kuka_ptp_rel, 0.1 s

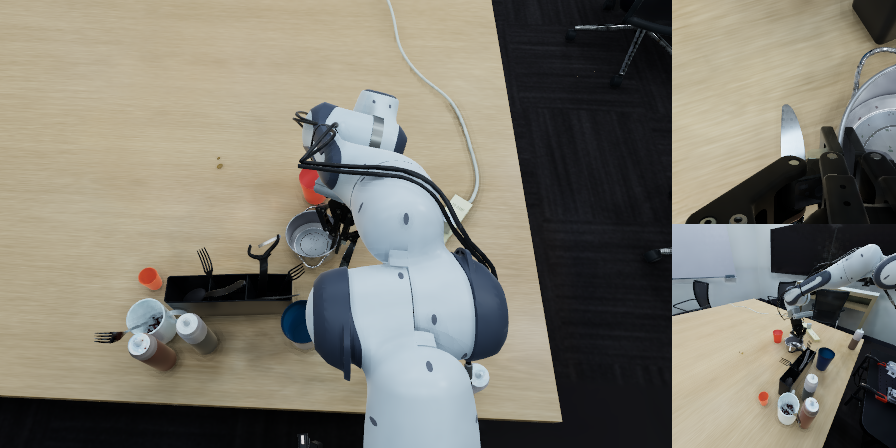R joints 2 58 -1 -68 15 91 17, 589 82 63, -57 24 -78, 39 92 0, 8. Camera 171 92 986, 46 -1 -89, 0 -100 1

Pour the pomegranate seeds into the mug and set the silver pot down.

PTP_REL {A1 1.07, A2 1.16, A3 0.27, A4 1.66, A5 0.26, A6 -0.19, A7 1.22}
GRIP(0.3)
